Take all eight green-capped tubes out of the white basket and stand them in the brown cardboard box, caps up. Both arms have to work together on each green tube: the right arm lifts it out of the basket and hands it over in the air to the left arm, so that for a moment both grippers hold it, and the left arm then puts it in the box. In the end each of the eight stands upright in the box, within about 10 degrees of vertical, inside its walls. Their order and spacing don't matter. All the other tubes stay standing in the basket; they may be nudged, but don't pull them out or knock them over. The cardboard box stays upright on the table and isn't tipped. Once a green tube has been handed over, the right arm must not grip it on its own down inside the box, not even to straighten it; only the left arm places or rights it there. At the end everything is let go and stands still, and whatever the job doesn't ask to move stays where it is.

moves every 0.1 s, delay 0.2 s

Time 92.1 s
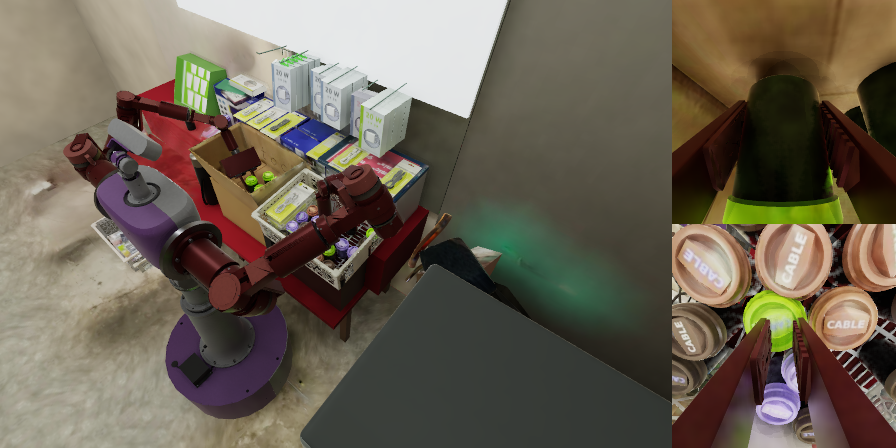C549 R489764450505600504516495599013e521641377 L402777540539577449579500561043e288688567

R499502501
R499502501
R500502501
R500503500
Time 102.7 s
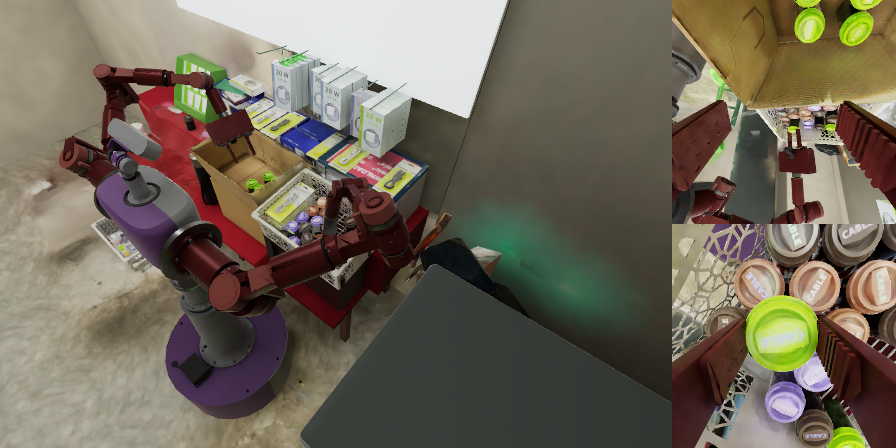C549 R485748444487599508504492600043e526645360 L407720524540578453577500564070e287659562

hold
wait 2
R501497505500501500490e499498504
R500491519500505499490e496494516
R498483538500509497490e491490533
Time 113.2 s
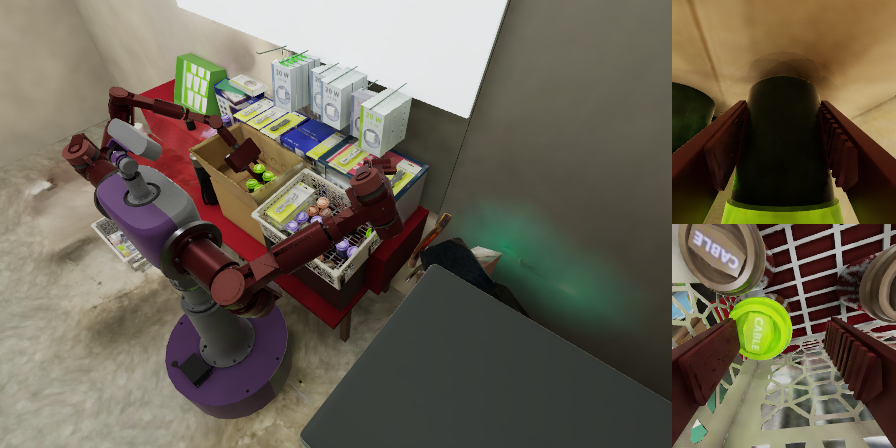C549 R528761468509600501443504582056e523650384 L408778562557577471545500589042e283684566

hold
R500501500500499500488 L500501500
R500503500500499500488 L500502499
R501502499500500500495
R502501498
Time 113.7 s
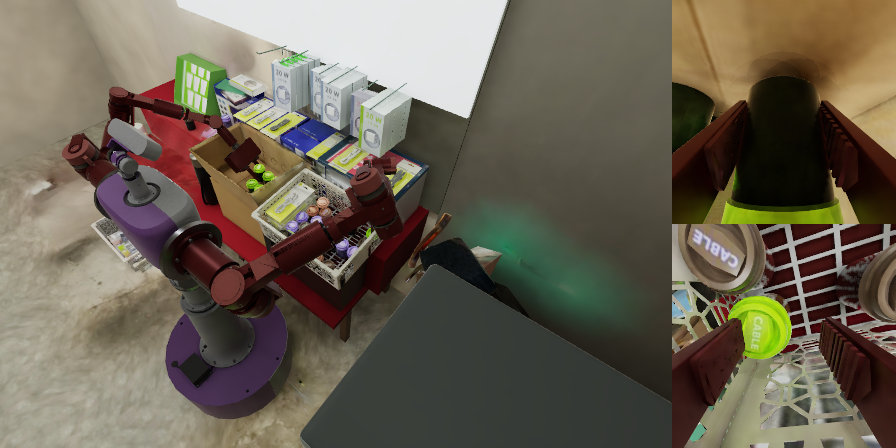C549 R528762468509600501443504582046e523650384 L408778562557577471544500590042e283684566

R503500498
R503500498
R502500498
R502500499
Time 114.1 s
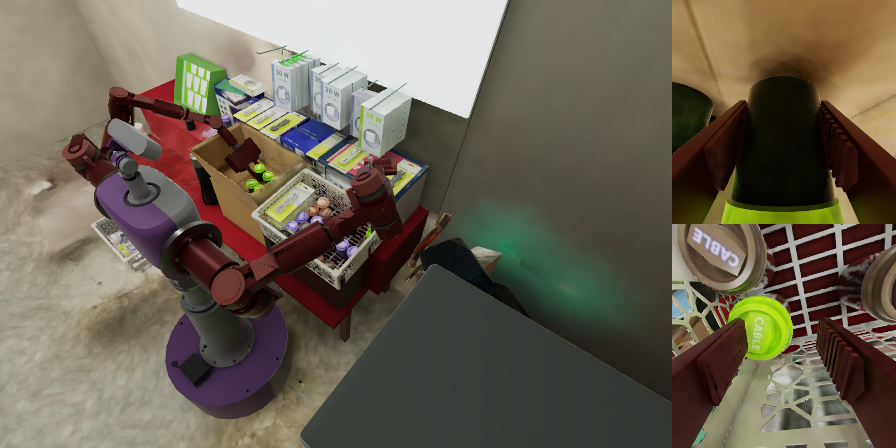C549 R528762468509600501443504582045e524650383 L408778562557577472544500590042e283684566

R502500499
R502500498
R502500498500499500500
R502500499
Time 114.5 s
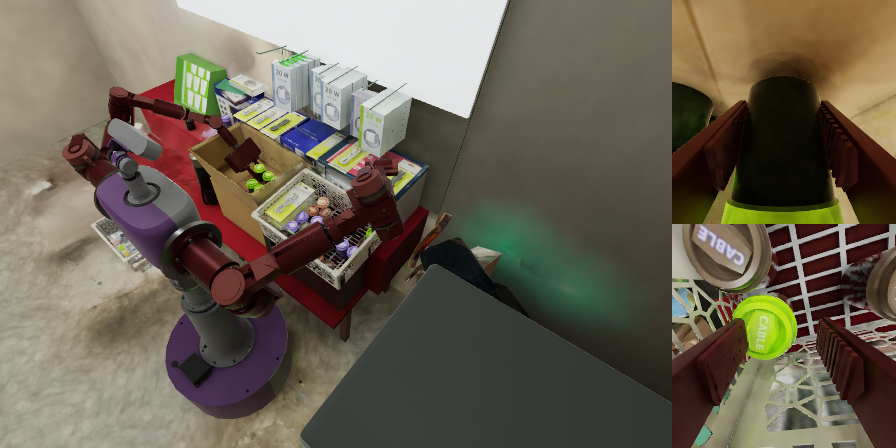C549 R529762467509600501443504582045e524651383 L408778562557577472544500590042e283684566

R502500499
R501501499
R501502499
R500503500
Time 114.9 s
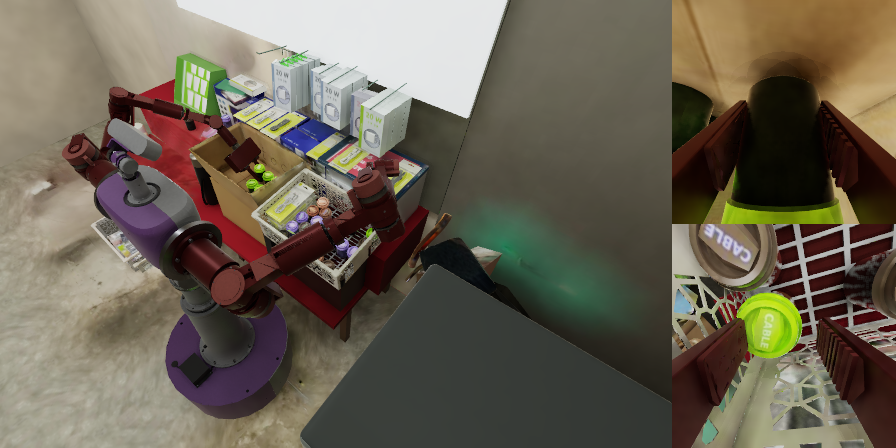C549 R530762467509600501442504581045e524651382 L408778562557577472544500590042e283684566

R500502500
hold
hold
hold
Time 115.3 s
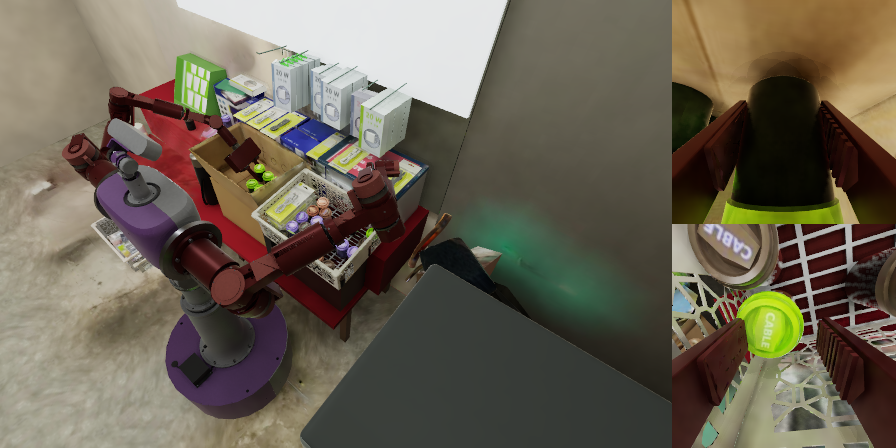C549 R530762467509600502442504581045e524651382 L408778562557577472544500590042e283684566

hold
R501504500
R502507499
R501505498
hold
R497500501
R493500502
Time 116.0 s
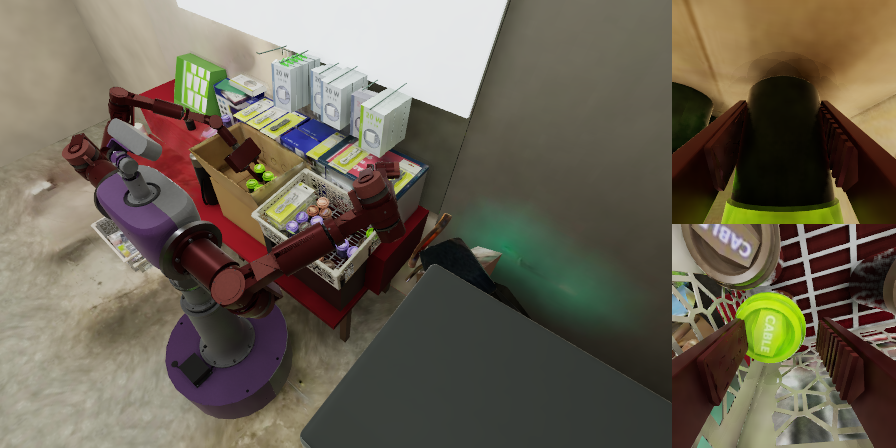C549 R530763467509600502442504581045e524651382 L408778562557577472544500590042e283684566

R492500502
R492500503
R495500502
R495501501
R493501502
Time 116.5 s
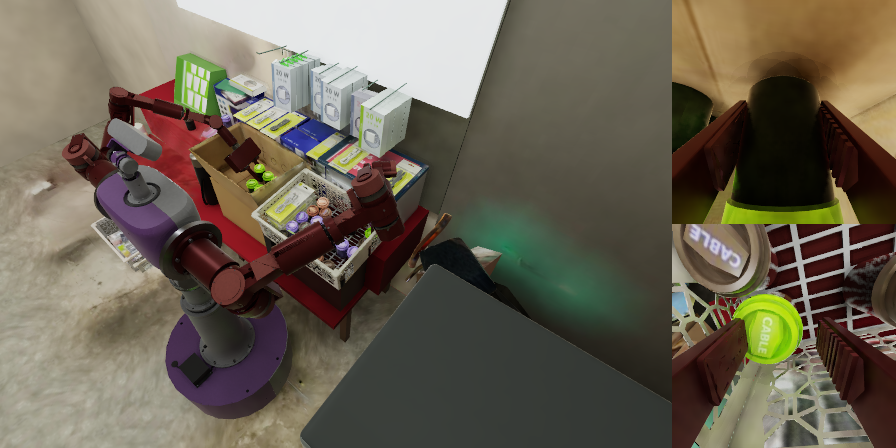C549 R528763467510599502442504581045e524651383 L408778562557577472544500590042e283684566

R494500502
R495500502
R494501502
R494501501
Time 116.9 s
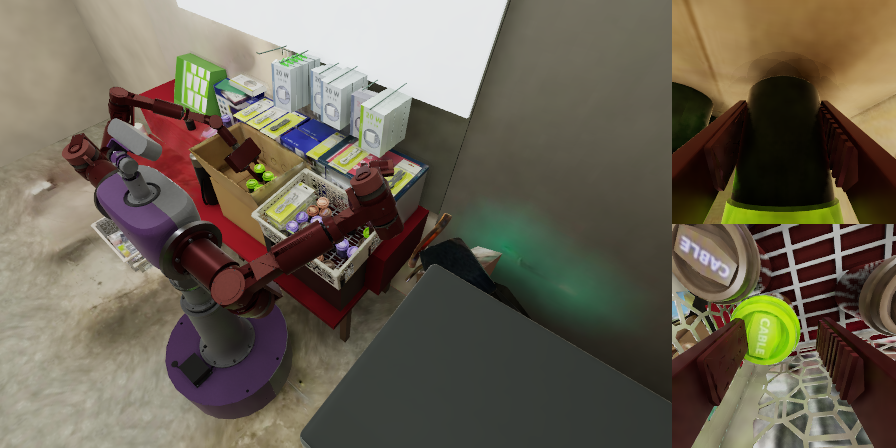C549 R526763468510599502442505581045e523651384 L408778562557577472544500590042e283684566

R496501501
R496500501
R495500501
R495501501
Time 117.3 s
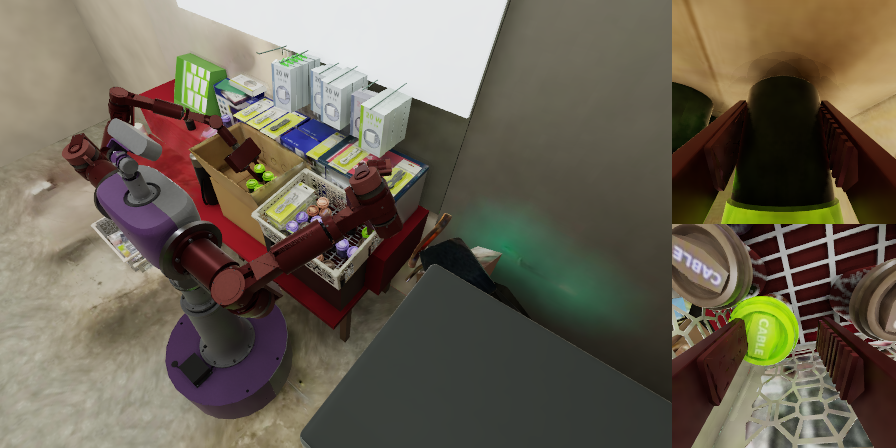C549 R525763469510599502442505581045e523650385 L408778562557577472544500590042e283684566

R496501501
R496501501
R497501501
R498500501
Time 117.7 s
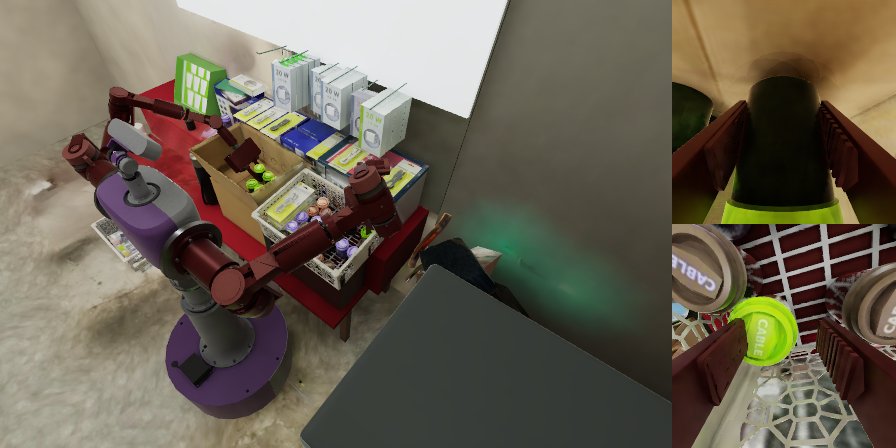C549 R523763469510599502442505581045e523650385 L408778562557577472544500590042e283684566

hold
R498496500
R498492499
R499495499
hold
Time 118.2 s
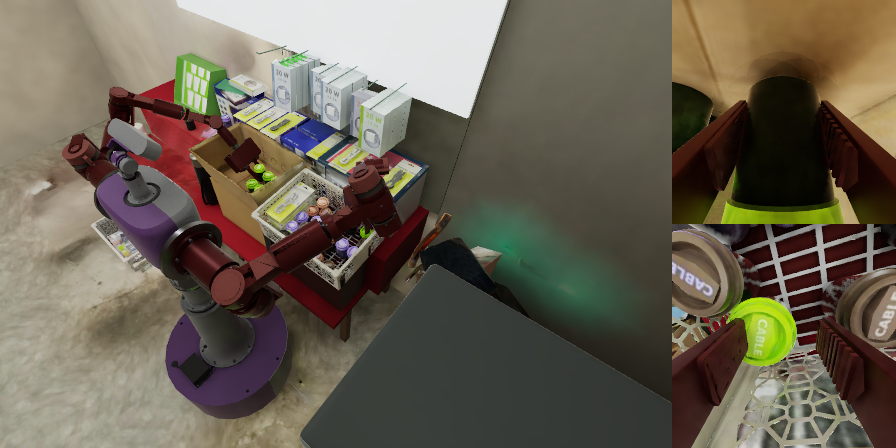C549 R522763469510600501442505581045e522650385 L408778562557577472544500590042e283684566

hold
hold
R501500499501500501510
R503500498501500501510
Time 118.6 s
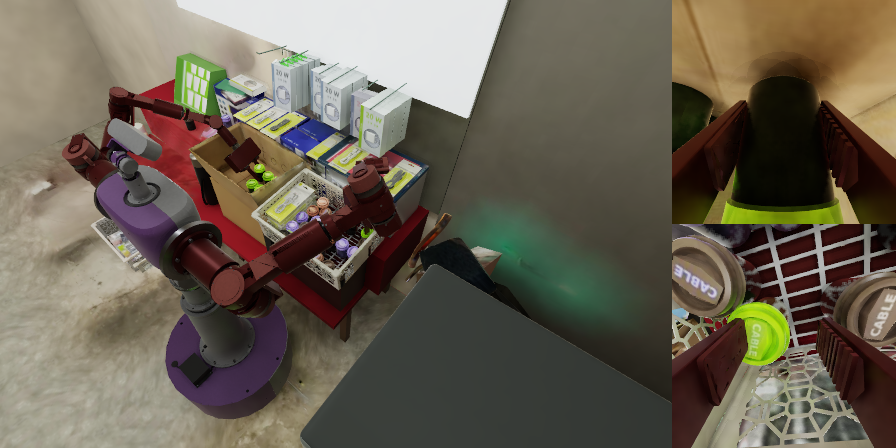C549 R522762469510600502442504581045e523649385 L408778562557577472544500590042e283684566

R504500497
R504500497502500501500
R504500498
R504500498
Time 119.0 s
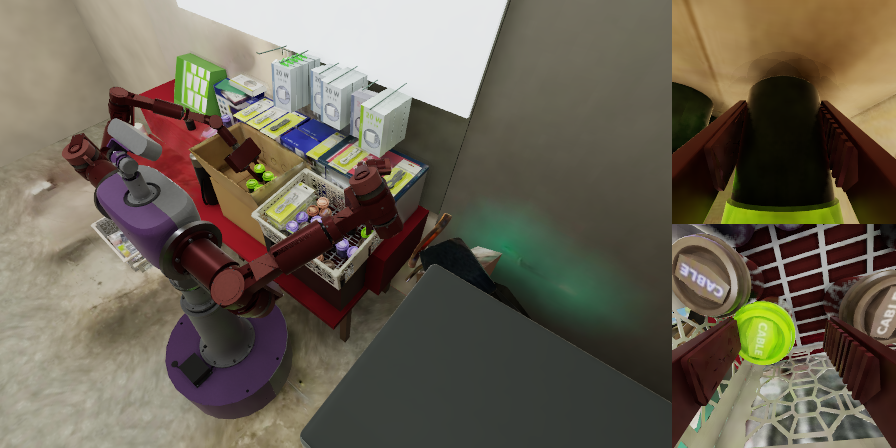C549 R523762468509600503442503581054e523650383 L408778562557577472544500590042e283684566

R503500498501500501500
R502500499
R502500499
R502500499501500501500
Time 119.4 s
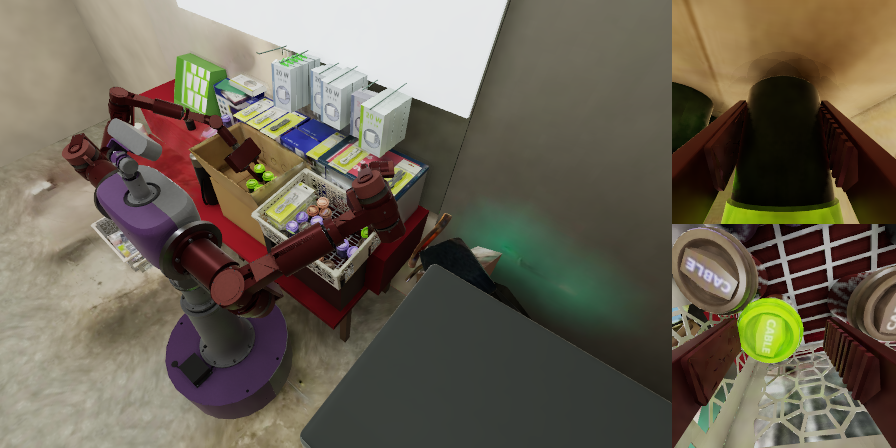C549 R525762467507600504442501582054e524650381 L408778562557577472544500590042e283684566

R502500499
R502500498
R502500498501500501500
R502500499
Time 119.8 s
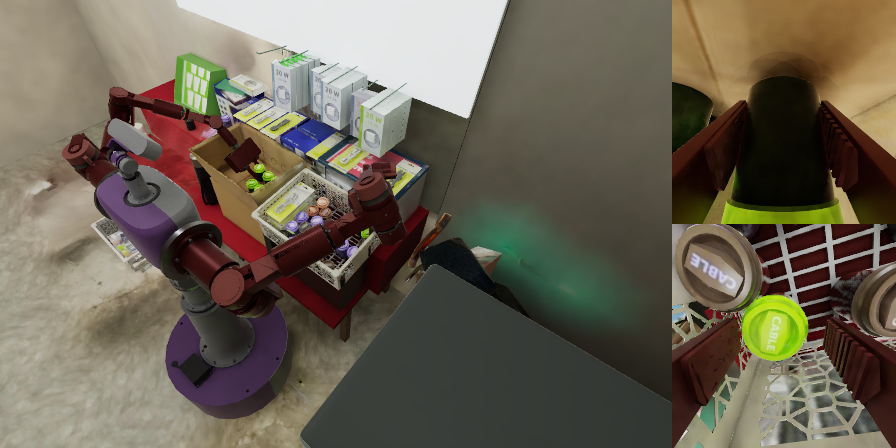C549 R525762467507600505442500582054e525650379 L408778562557577472544500590042e283684566

R502500499
R503500499501500500500
R502500499
R501501499
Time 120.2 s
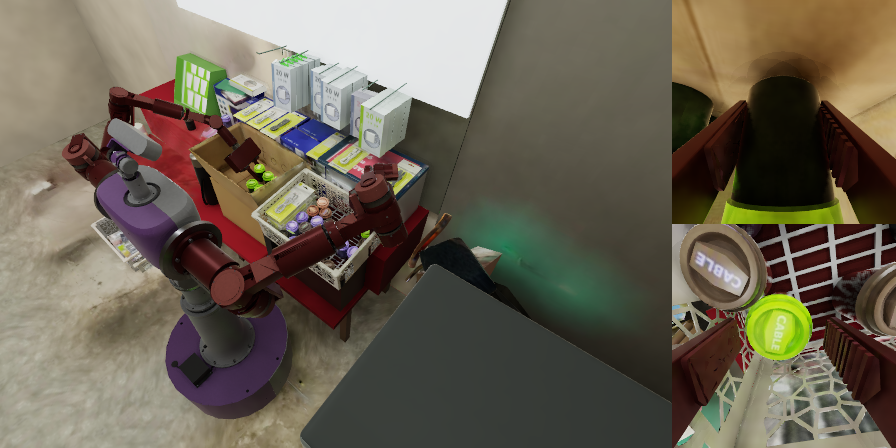C549 R526762466506600506442498582054e525651378 L408778562557577472544500590042e283684566

R500502500
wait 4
R500501499501497500500 L500502501
R500502498500495500500 L500503501
R500502498500495500500 L500502500
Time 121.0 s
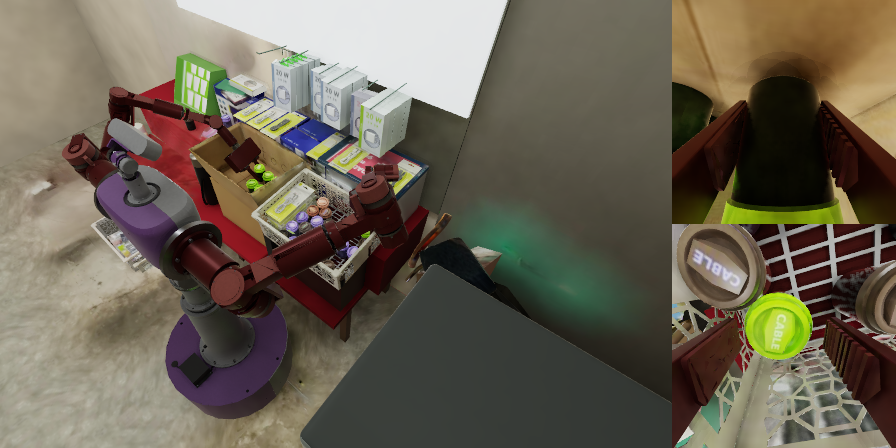C549 R526763466506600507441497581054e526651377 L408778562557577471545500589042e283684566

R500502498500495500500 L500502500
R500501498500496500500 L501502500
R500501499 L500502500
R500502500 L500502500
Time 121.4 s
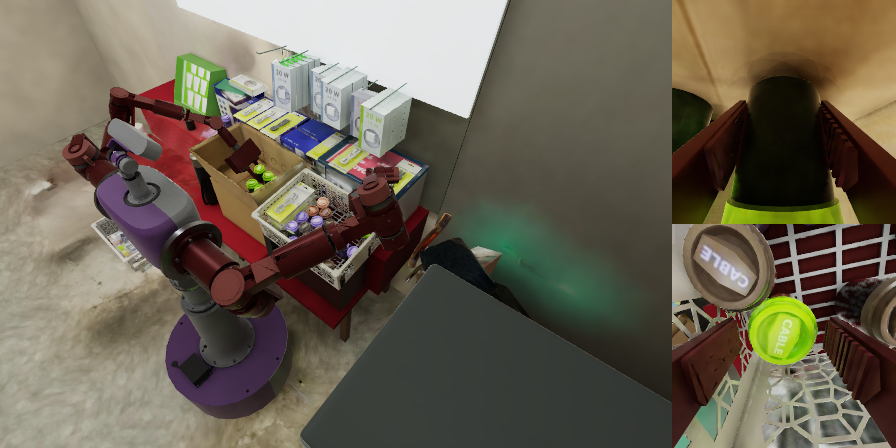C549 R526763465505600507435498576054e526651376 L408779562557577471545500590042e283684566

R500503500
R500503500 L500502500
R500503500
R500502500 L500502500
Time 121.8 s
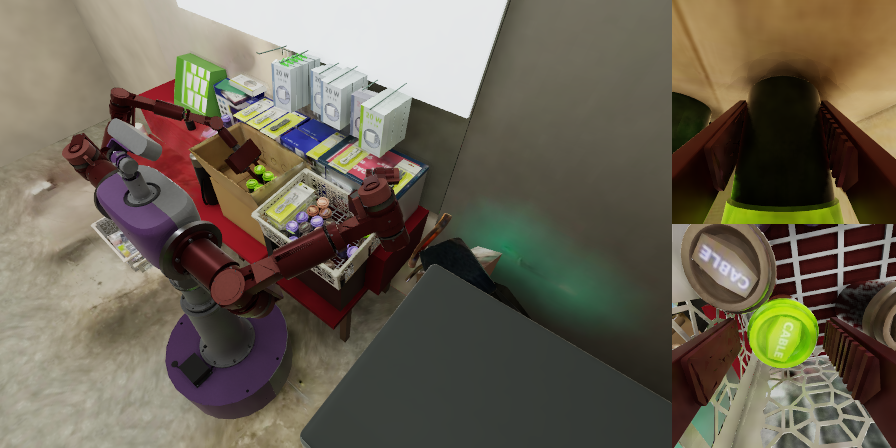C549 R526764465505600508435498576054e526652376 L408780562557577471545500590042e283685567

R500502500
hold
hold
hold
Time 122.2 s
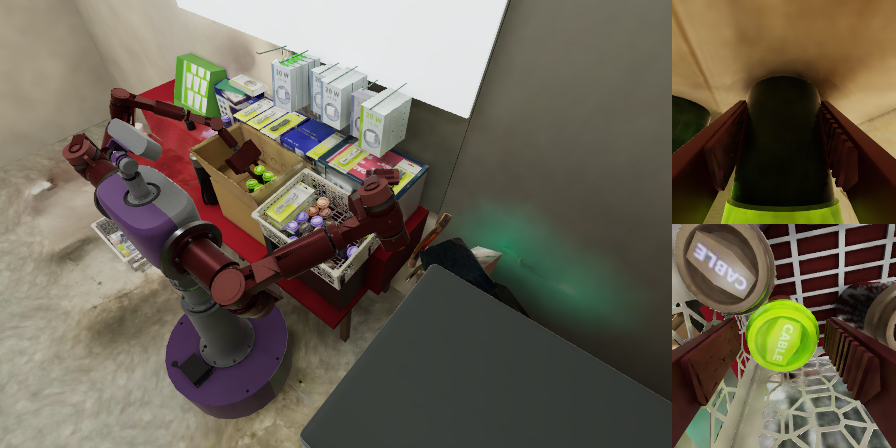C549 R526765465505600508435497576054e526652376 L408781562557577471545500590042e284685567

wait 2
R500500500500500500480 L500501500500500500529
R500500500500500500480 L500500500500500500529
R500500500500500500492 L500500500500500500512
R500500500500500500493
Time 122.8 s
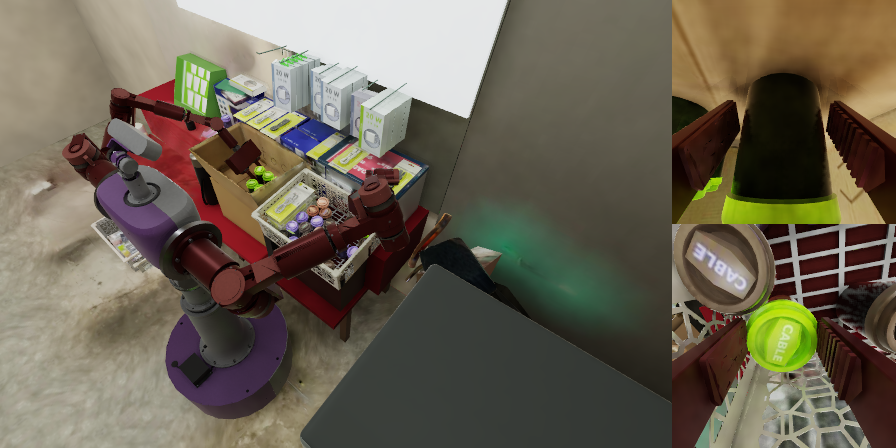C549 R526765465505600508435497576043e526652376 L408781562557577471545500589070e284685567

R500500500500500500493
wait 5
L508484495500502500500e506492500
L525443480500506501500e518471500
L536399460501510504500e531446496
L531376444505513507500e536427488
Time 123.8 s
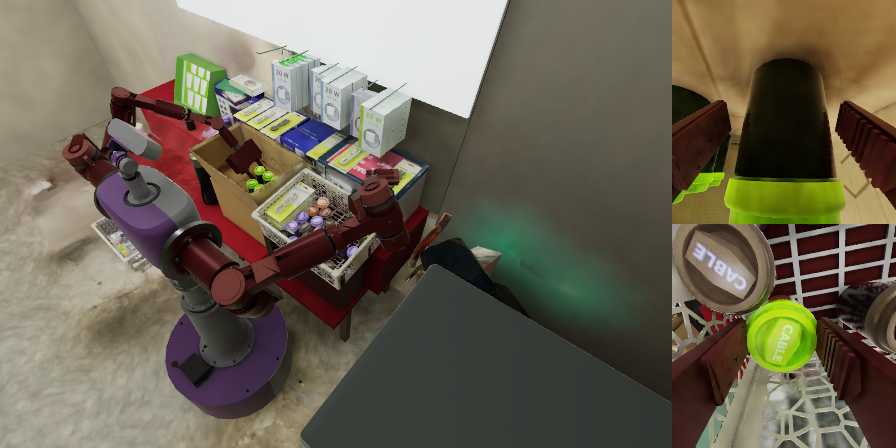C549 R526765465505600508435497576043e526652376 L411775560556577470547501588070e286681566

L515380438509513509500e532421479
L500403445510510510500e524429475
L495441465508506507500e514454480
L497477486504503503500e505481491
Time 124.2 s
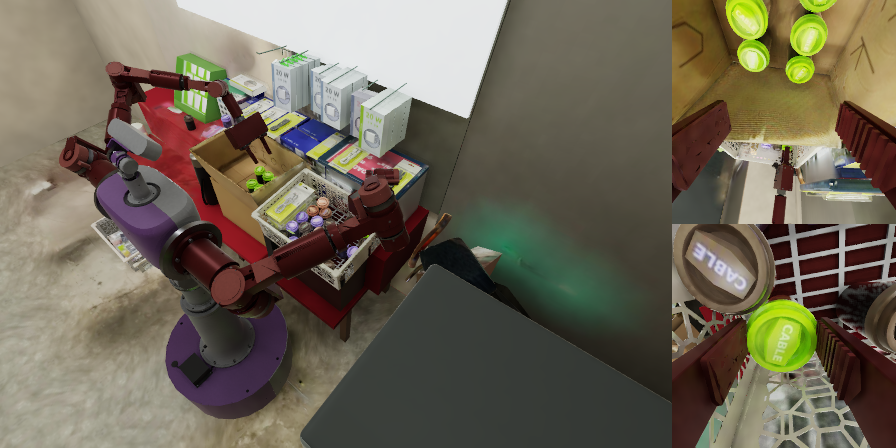C549 R526765465505600508435497576043e526652376 L420723534540586468561501579070e299654561

L499496498
hold
hold
hold
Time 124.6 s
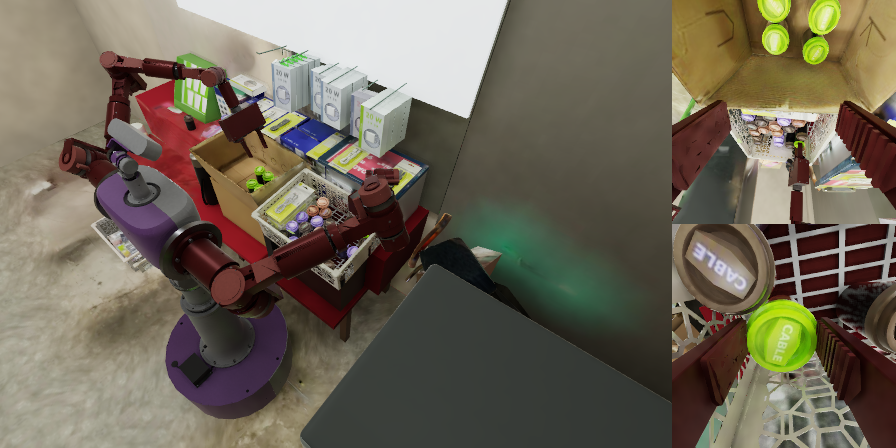C549 R526765465505600508435497576043e526650375 L419718531536588470563500578070e301645557

R499477499e497490494
R495428495e490469479
R488392489e484456467
R487408487e485464471
R493458493e493484485
R499492498
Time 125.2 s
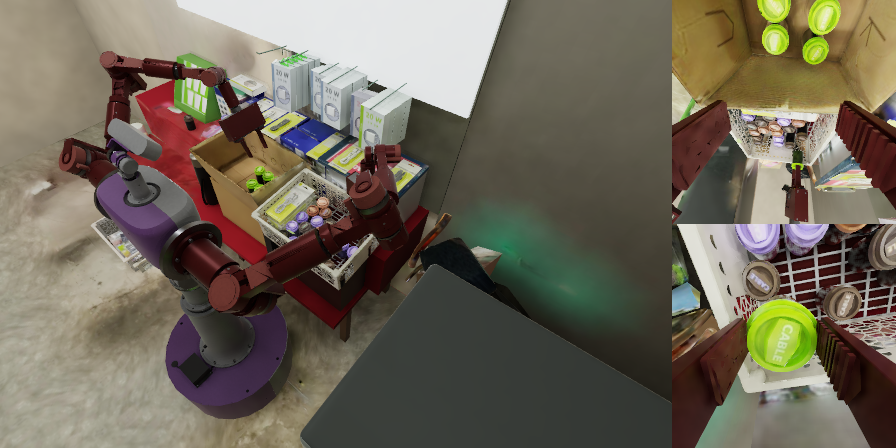C549 R522731462505600508435497576043e522641369 L419718531536588470563500578070e301645557

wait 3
R499499502e500500501
R497497506500503500490e499499505
R495495511501506500490e497498510
R492493518502507500490e495497514
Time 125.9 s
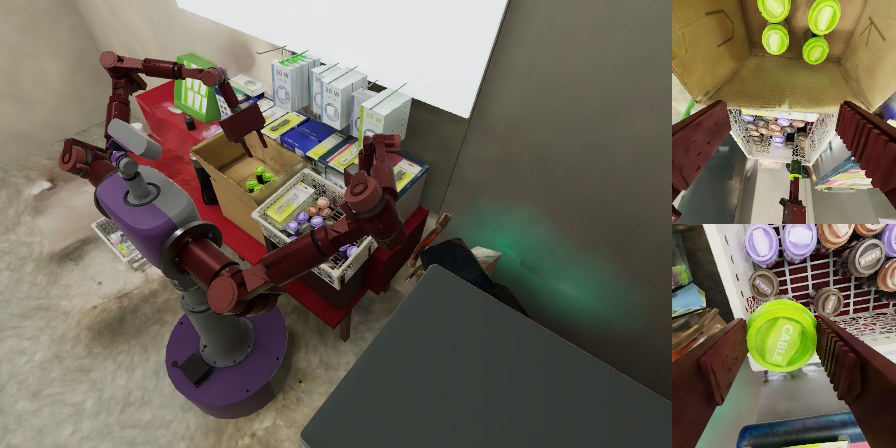C549 R521729462505600508436497577043e521638367 L419718531536588470563500578070e301645557

R488491523502509501490e493496520
R484489528502512501490e491496525
R479488532502514501490e490497528
R475487535502515502490e488497531
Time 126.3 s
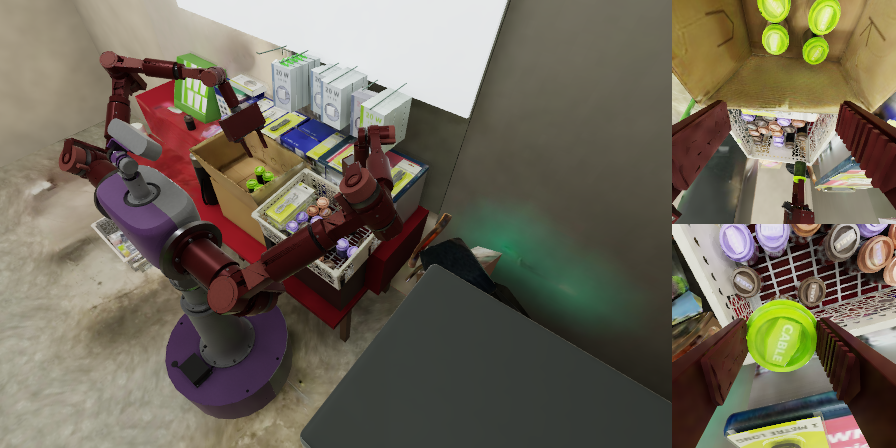C549 R518726469506599509446495584042e519636373 L419718531536588470563500578070e301645557

R470487537503516502490e485497533
R466487539503517503490e483497535
R461487540503518504490e481498537
R456488540502518504490e478500537
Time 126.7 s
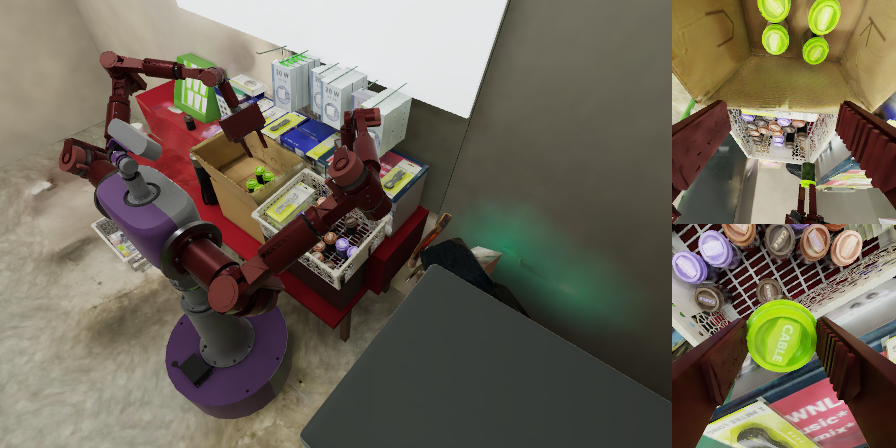C549 R505719486505599512472490595042e512635388 L419718531536588470563500578070e301645557

R452489539502518505490e476501538
R448490537502519506490e475502536
R446491534501519507490e474503535
R444493532501518507490e472504534
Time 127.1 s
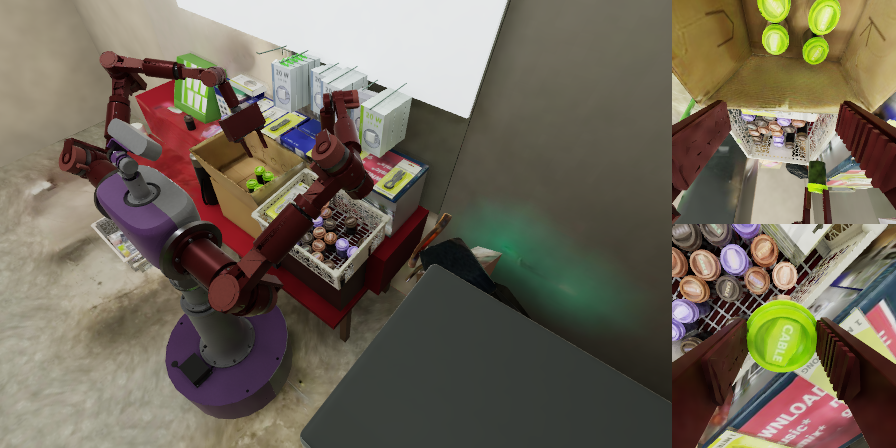C549 R486714503501599515502485599042e503635403 L419718531536588470563500578070e301645557

R442495529500518507490e471505532
R442495525499518507490e471506530
R443496522499517507490e472506527
R445498518499515507490e473506524
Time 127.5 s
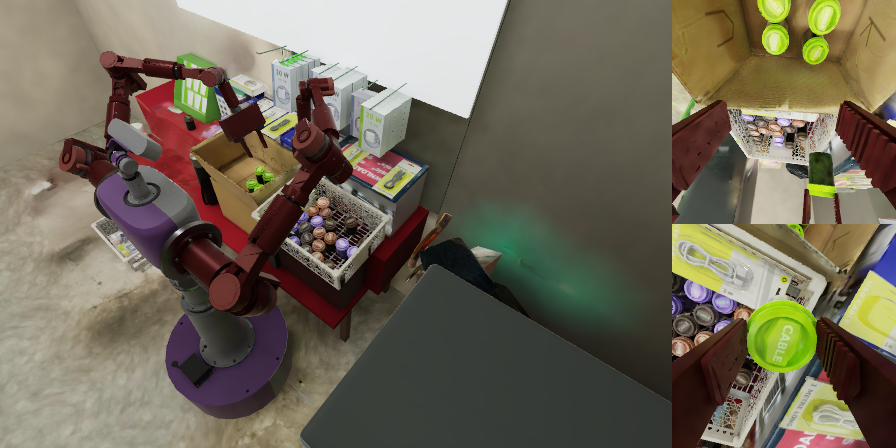C549 R462711515495599516531487594042e491637416 L419718531536588470563500578070e301645557

R449499515498514507490e474507521
R453499512498513506490e475507519
R457499509498511506490e478506516
R464500506498509505490e481506513
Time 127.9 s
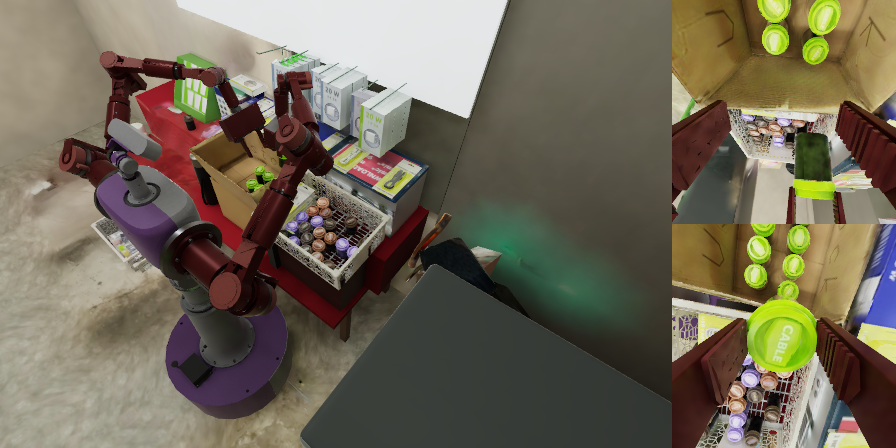C549 R441710522489598515553493585042e481640425 L419718531536588470563500578070e301645557

R472500504498508504490e484505510
R479500503498506503490e487504508
R488500502499503501490e492503505
R495501501e497501502
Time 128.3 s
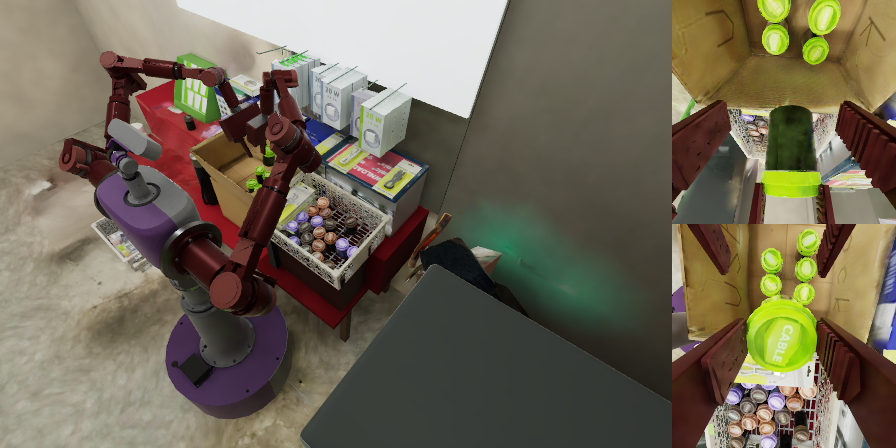C549 R429710524484598514563499578042e475641429 L419718531536588470563500578070e301645557

hold
hold
hold
hold
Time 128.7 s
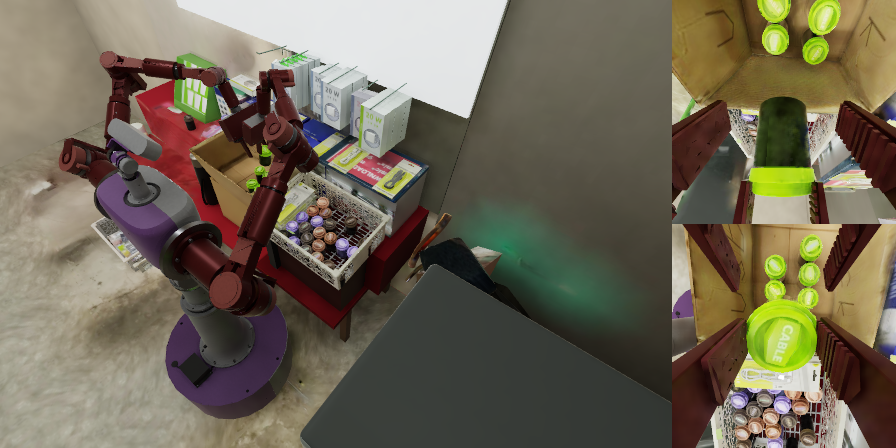C549 R427710524484598514563499578042e473642430 L419718531536588470563500578070e302645557

L507505494e506500499
L520514483e520500498
L522517480e524501498
L511510489e512501499
L502502497
hold
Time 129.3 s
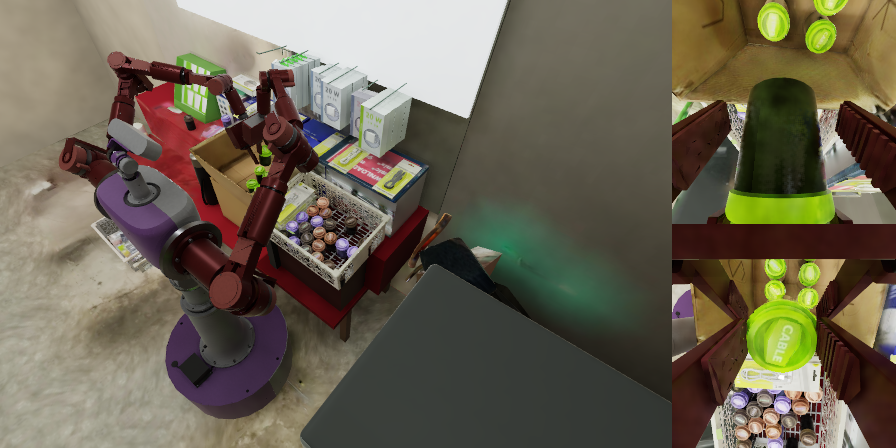C549 R427710524484598514563499578042e473642430 L426723525536588470563500577070e308645557

hold
hold
L500500500500499500465
L500500500500500500465
L500500500500500500485
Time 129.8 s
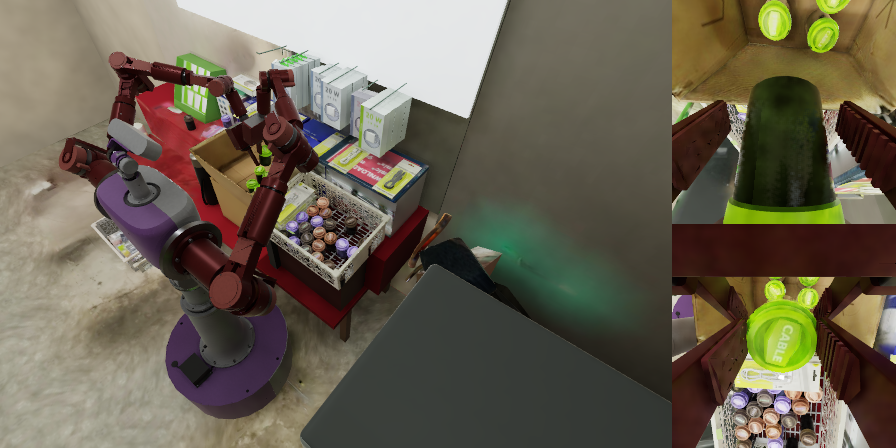C549 R427710524484598514563499578042e473642430 L426723525536588470563501578051e309646557

L500500500500500499494
L500500500500500499494
L500500500500500500494
L500500500500500500504
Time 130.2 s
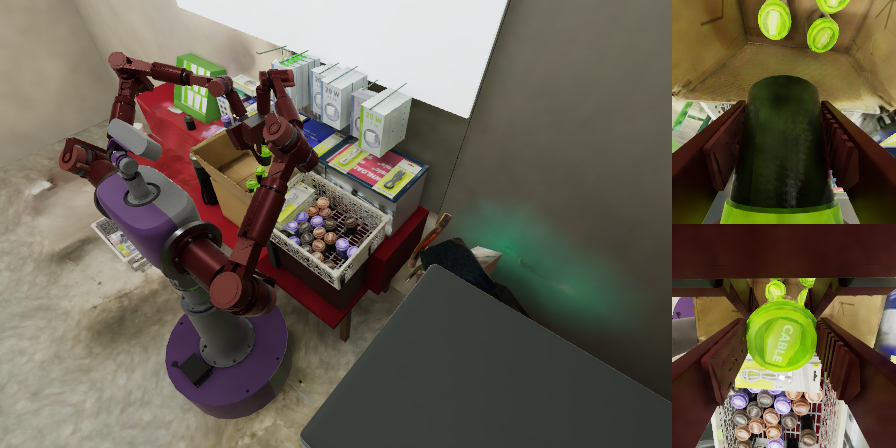C549 R427710524484598514563500578042e473642430 L426723525537588470563500578042e309646557

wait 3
R500497500500500500518
R500495500500500500518
R500496500500500500508
hold
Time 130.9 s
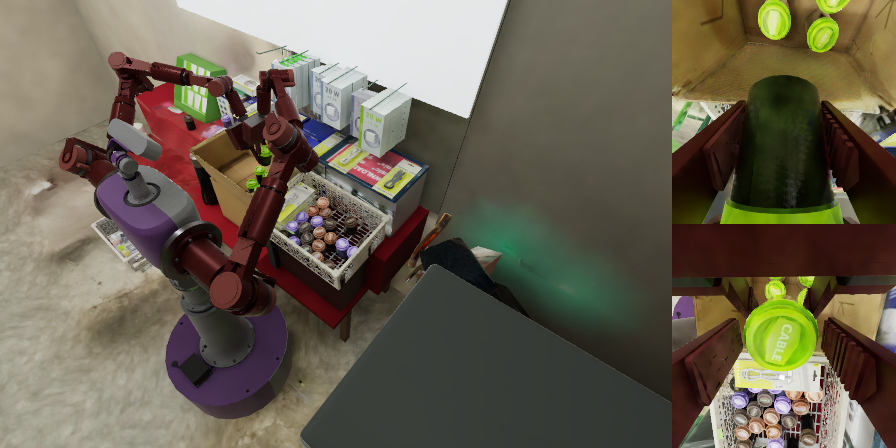C549 R427709524484598514563500577059e473642430 L426723525537588470563500578042e309646557

hold
hold
L498502503e499502501
L493508509499502499500e493510506
L486516517497505498500e485521511
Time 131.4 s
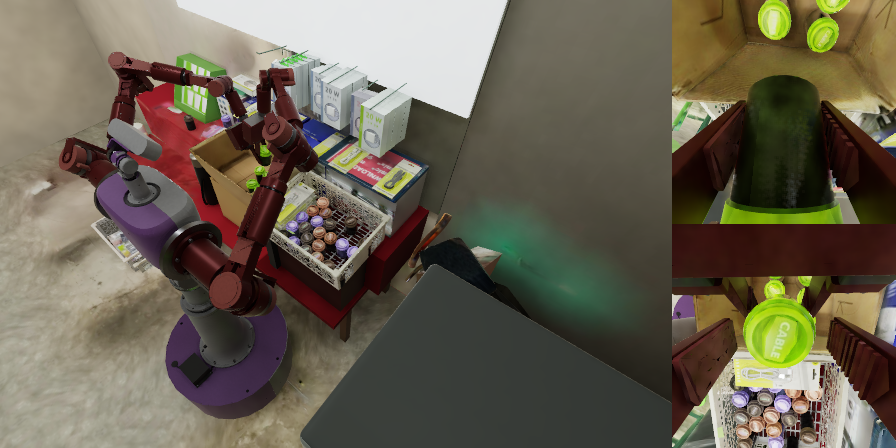C549 R427709524484598514564500577060e473641430 L426723525537588470563500578042e307648558

L479525524495506498500e478531515
L472532528494507497500e472537516
L466538529494507496500e466541514
L462541529494506496500e463542511
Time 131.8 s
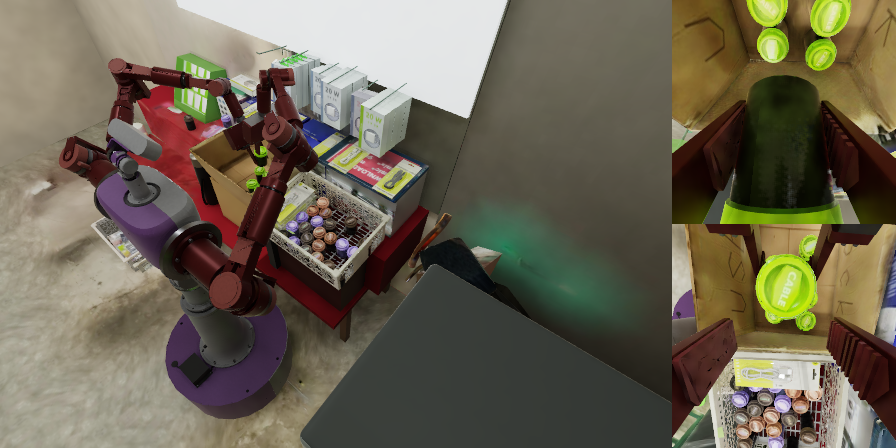C549 R427709524484598514564500577060e473641430 L417733534537585462571501570042e299658562

L459542526495506496500e462540507
L459540522495505495500e463536503
L463535517496504496500e468530500
L470527512497502497500e476522498
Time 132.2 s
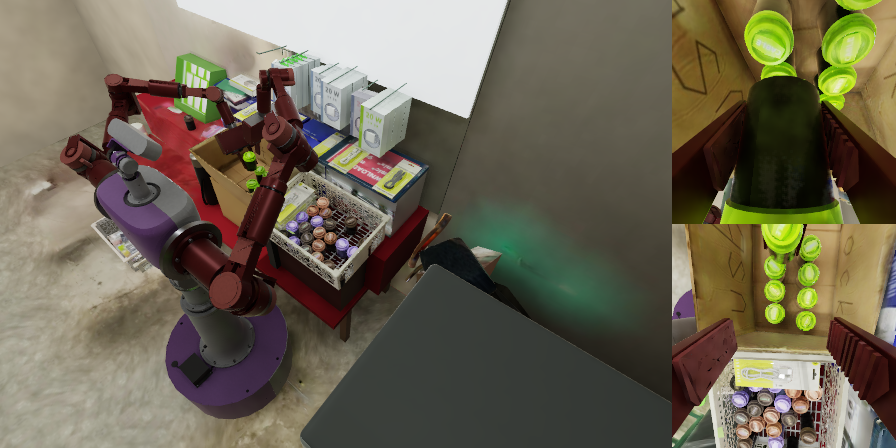C549 R427709524484598514564500577060e473641430 L401750545538579452578500563042e285673565

L482517506e485513498
L493506502e495505499
L498501501
L500500500
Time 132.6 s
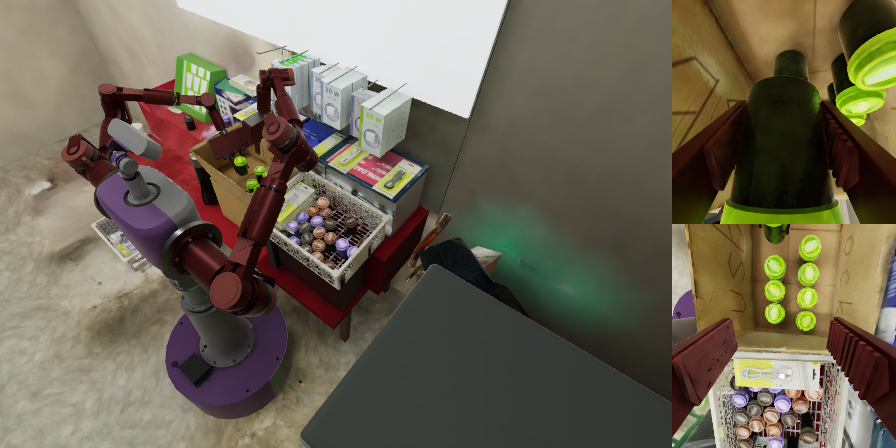C549 R427709524484598514564500577060e473641430 L392758549539577450579500562042e277680565

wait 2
L501520501e505508502
L501559501e512523504
L498569499e513527504
L497537497e507516502
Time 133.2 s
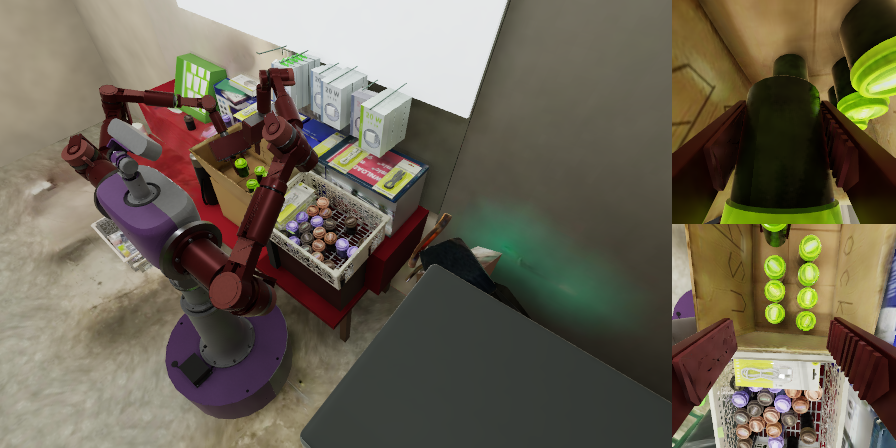C549 R427709524484598514564500577060e473641430 L393768549540577450579499561042e278683565

L500508499
hold
hold
hold
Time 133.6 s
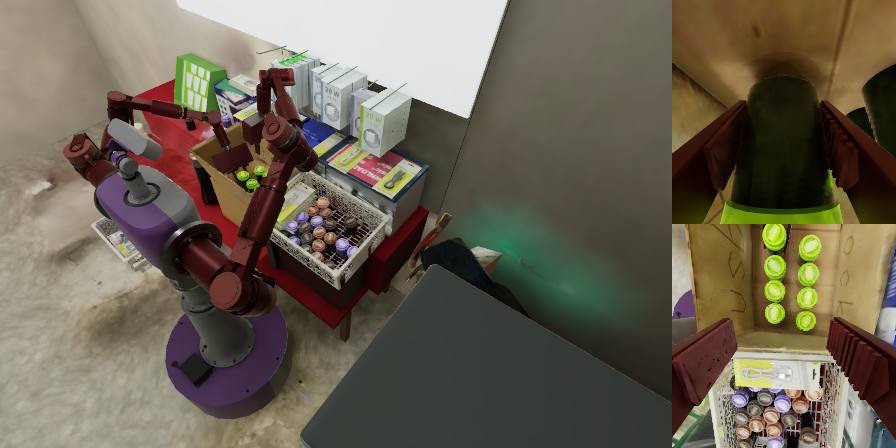C549 R427709524484598514564500577060e473641430 L392778549539577450579500561042e280688566

L500502500
L500502500
L500502499
L500503499
L500503500
L500502500
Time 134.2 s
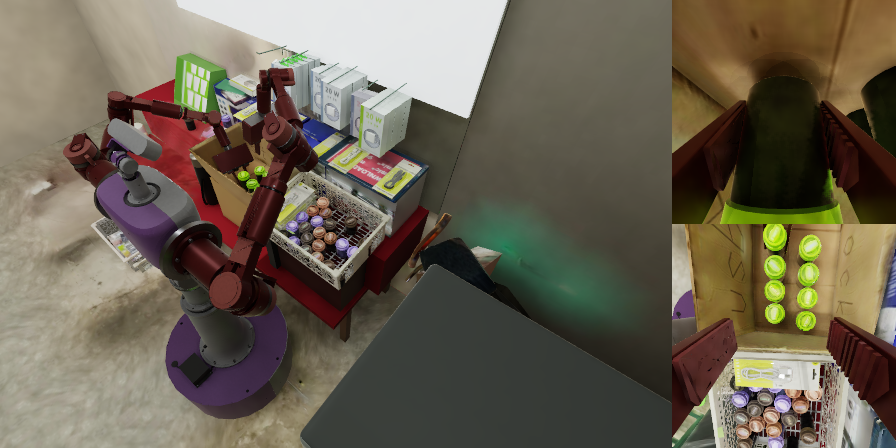C549 R427709524484598514564500577060e473641430 L392778549539577450579500562042e280688566

L500502500
L500503500
L500503500
L500502500
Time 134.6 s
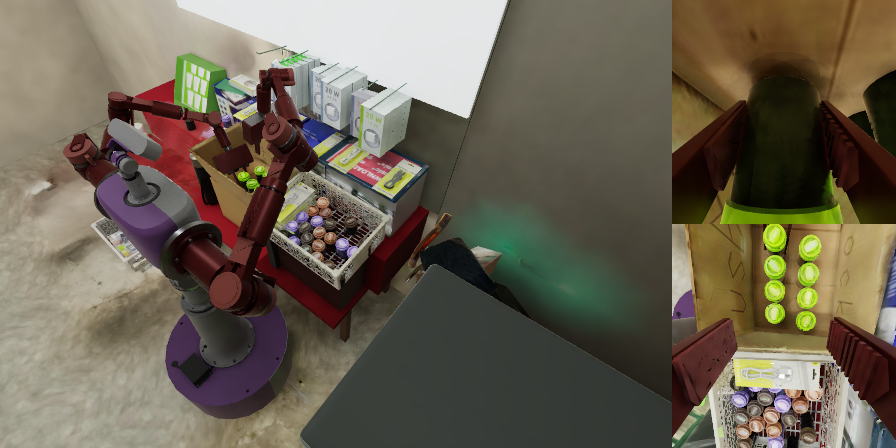C549 R427709524484598514564500577060e473641430 L392779548539577450579500562042e280688566

L500503500
L500503500
hold
hold
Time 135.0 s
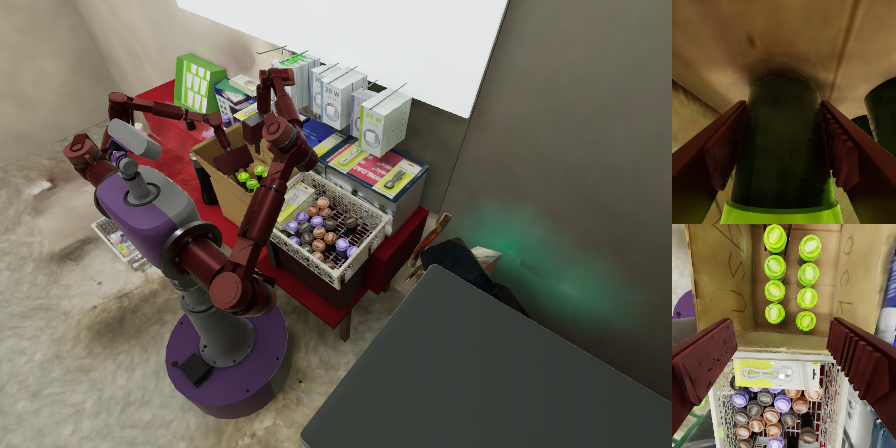C549 R427709524484598514564500577060e473641430 L392780549539577450579500562042e280689566

hold
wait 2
L500500500500501500529
L500500500500501500529
L500500500499500500512
